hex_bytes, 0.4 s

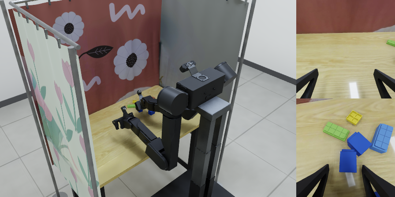R -60 1225 1673, -32 77 56, 88 1 48, 58. L -188 1154 1439, -60 38 70, 77 4 64, 99. Camera 1269, 0 56 83, 100 0 0

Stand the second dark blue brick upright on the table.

7DE8128658038087FD674800800800800800800029
